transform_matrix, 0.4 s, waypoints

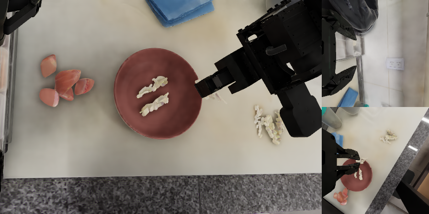R 301 -131 102, 0 -1 -100, -47 88 -1, 11. L 487 231 188, 95 -13 -28, -14 -99 -2, 95. Camera 147 193 716, 17 -35 -92, -6 -94 34
right matrix: -0.880 -0.474 -0.001 0.301 -0.474 0.880 -0.009 -0.131 0.005 -0.008 -1.000 0.102; gripper: 0.011
left matrix: 0.276 -0.139 0.951 0.487 -0.053 -0.990 -0.129 0.231 0.960 -0.015 -0.281 0.188; gripper: 0.095

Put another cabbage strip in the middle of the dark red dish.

right matrix: -0.807 -0.591 -0.001 0.311 -0.591 0.807 -0.001 -0.057 0.002 0.000 -1.000 0.063; gripper: 0.000
